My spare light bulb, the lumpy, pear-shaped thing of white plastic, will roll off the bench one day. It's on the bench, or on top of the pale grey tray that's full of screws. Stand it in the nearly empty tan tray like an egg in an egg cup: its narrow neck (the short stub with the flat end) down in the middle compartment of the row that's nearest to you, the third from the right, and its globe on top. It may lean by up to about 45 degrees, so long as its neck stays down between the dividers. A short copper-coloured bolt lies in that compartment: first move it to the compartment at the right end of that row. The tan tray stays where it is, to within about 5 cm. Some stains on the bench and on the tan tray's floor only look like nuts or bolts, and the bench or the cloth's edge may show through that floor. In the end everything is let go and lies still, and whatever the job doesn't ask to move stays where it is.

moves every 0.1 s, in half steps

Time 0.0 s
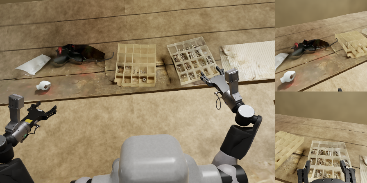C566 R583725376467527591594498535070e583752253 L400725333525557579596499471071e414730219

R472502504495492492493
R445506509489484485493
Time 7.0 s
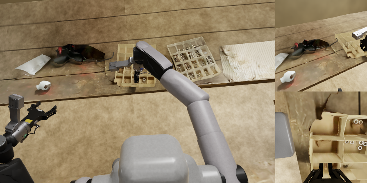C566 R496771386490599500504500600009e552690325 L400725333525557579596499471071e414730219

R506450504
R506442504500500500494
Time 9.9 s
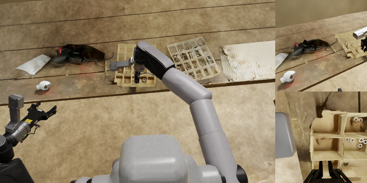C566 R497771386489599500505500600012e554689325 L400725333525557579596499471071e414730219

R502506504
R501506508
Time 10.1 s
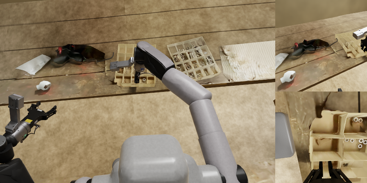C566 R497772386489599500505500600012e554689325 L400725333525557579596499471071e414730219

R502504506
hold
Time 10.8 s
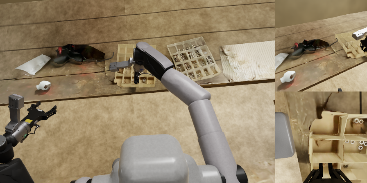C566 R496772386489599500504500600012e553689325 L400725333525557579596499471071e414730219

hold
R500502502
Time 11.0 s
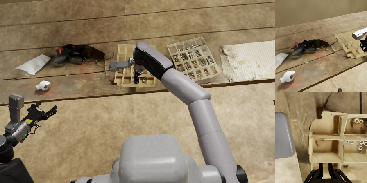C566 R496772386489599500504500600012e553689325 L400725333525557579596499471071e414730219

hold
R502502506
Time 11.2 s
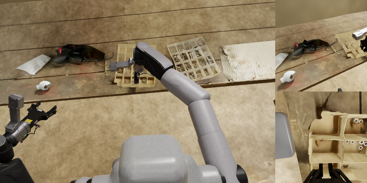C566 R496773386489599500505500600012e552690325 L400725333525557579596499471071e414730219

R503502510
R503502508
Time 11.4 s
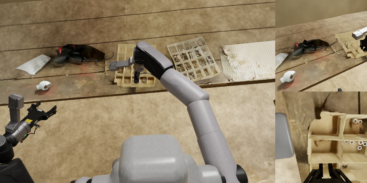C566 R496773386489599500505501600011e552690325 L400725333525557579596499471071e414730219

R502502504
hold
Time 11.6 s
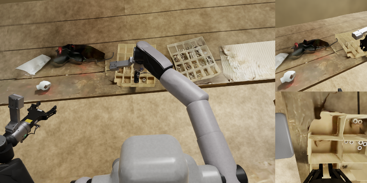C566 R496773387489599500505500600011e551690325 L400725333525557579596499471071e414730219

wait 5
R506500500
R508502497
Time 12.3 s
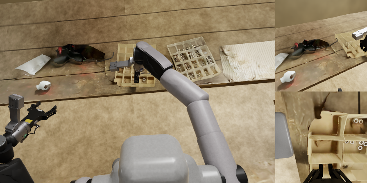C566 R496773387490599501504500600011e552690325 L400725333525557579596499471071e414730219

R508502499
R504502498
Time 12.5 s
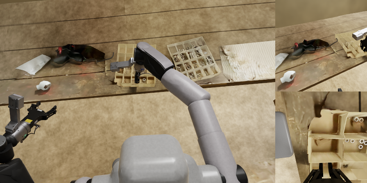C566 R497773386490599501504500600011e553690325 L400725333525557579596499471071e414730219

R502504498
R502506498
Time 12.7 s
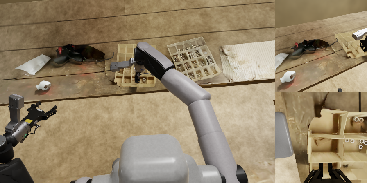C566 R497773386490599501504500600010e553690325 L400725333525557579596499471071e414730219

R502504498
R502504498
R502504498
R502504498
R502504498
R502504498
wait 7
R502504498500502500490
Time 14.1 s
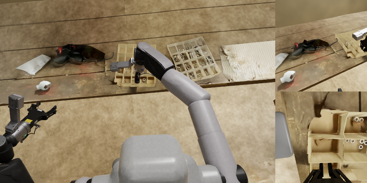C566 R497774387490599501505499600009e553690325 L400725333525557579596499471071e414730219

R502504498500502500490
R502502498498502500492
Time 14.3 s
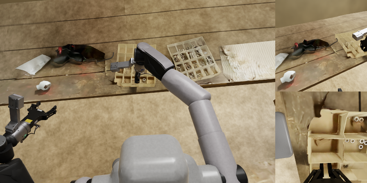C566 R497774387490599501505499600009e553690325 L400725333525557579596499471071e414730219

R502502498498500500492
R500502498500500500492
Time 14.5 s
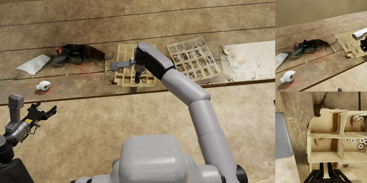C566 R497774387489599501505500600009e553690325 L400725333525557579596499471071e414730219

hold
hold
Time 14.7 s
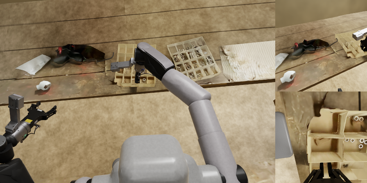C566 R497774387490599501505499600009e553690325 L400725333525557579596499471071e414730219

hold
hold
R500498498
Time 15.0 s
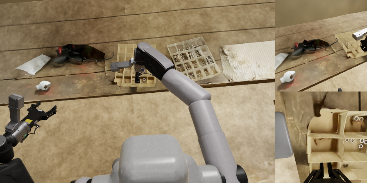C566 R497774387490599501505499600009e554690325 L400725333525557579596499471071e414730219

R502494500
R502488500
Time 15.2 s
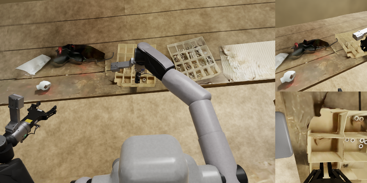C566 R497774387490599501505499600009e554690325 L400725333525557579596499471071e414730219

R502482500
R502476500
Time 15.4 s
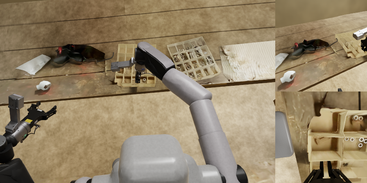C566 R498772386490599501505500600009e554689325 L400725333525557579596499471071e414730219

R502472502
R502466502
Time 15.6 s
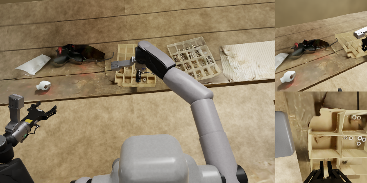C566 R499770386490600501505500600009e556688326 L400725333525557579596499471071e414730219

R502462502
R502460502
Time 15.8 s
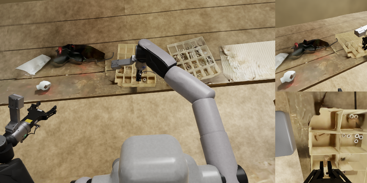C566 R499767387490600501505500600009e557686326 L400725333525557579596499471071e414730219

R500458500
R500450500
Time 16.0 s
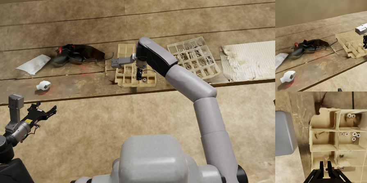C566 R500764386491600501505500600009e558684326 L400725333525557579596499471071e414730219

R500444500
R518446499500500500492e520452501
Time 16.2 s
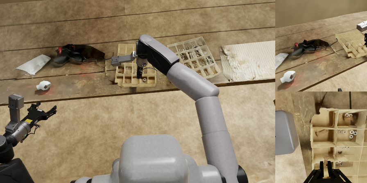C566 R500759386490600500505500600009e559681327 L400725333525557579596499471071e414730219

R536454498498500496492e530450502
R568470502501500490492
